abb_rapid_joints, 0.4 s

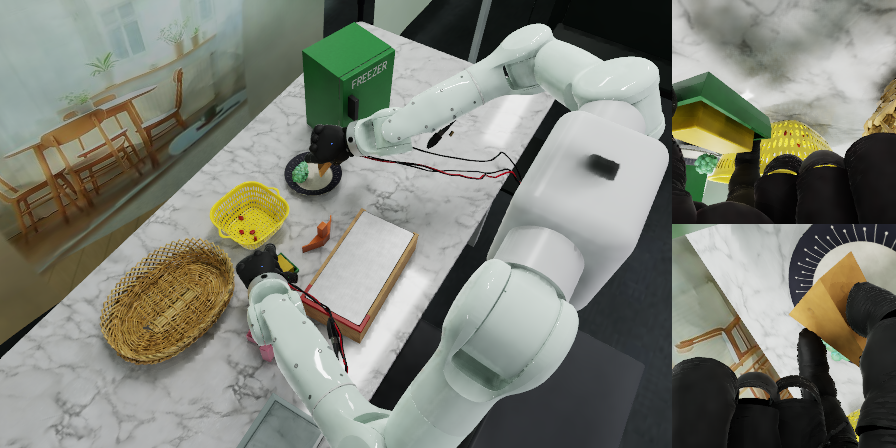R joints -31 -44 -4 -88 -61 19 20, 549 -191 79, 20 -16 -97, -92 -36 -13, 31, tips 1 -121 200, 0 -163 190, -9 -130 105, 7 -131 92, 23 -123 99. L joints 80 -54 -58 -87 55 -13 -13, 457 125 42, -10 -46 -88, 98 -20 0, 60, tips -44 106 208, -44 185 193, -21 130 100, -12 126 86, 11 123 92. Camera 24 545 1079, 32 -48 -82, -83 -55 0
T_ROB_R: MoveAbsJ [-31.2,-44.5,-4.3,-87.5,-60.8,18.6,19.8], vmax, fine, tool0;
T_ROB_R: g_MoveTo 31.2;
T_ROB_R: Set_thumb [0.8,-120.7,200.2];
T_ROB_R: Set_index [0.4,-163.0,190.4];
T_ROB_R: Set_middle [-9.5,-130.2,105.5];
T_ROB_R: Set_ring [6.8,-131.2,92.5];
T_ROB_R: Set_little [23.3,-123.2,99.1];
T_ROB_L: MoveAbsJ [79.7,-54.1,-58.5,-86.8,55.4,-13.4,-12.9], vmax, fine, tool0;
T_ROB_L: g_MoveTo 59.7;
T_ROB_L: Set_thumb [-44.1,105.8,208.3];
T_ROB_L: Set_index [-44.3,184.9,192.9];
T_ROB_L: Set_middle [-20.7,129.5,99.8];
T_ROB_L: Set_ring [-11.7,125.7,85.6];
T_ROB_L: Set_little [10.8,122.6,92.0];

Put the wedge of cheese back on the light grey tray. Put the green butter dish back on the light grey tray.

T_ROB_R: MoveAbsJ [-28.5,-42.2,-3.4,-91.9,-60.3,17.4,22.4], vmax, fine, tool0;
T_ROB_R: g_MoveTo 11.4;
T_ROB_R: Set_thumb [0.3,-120.3,200.4];
T_ROB_R: Set_index [0.3,-163.1,190.5];
T_ROB_L: MoveAbsJ [80.0,-51.7,-60.7,-93.6,52.4,-12.0,-18.3], vmax, fine, tool0;
T_ROB_L: g_MoveTo 44.4;
T_ROB_L: Set_index [-44.6,185.4,192.8];
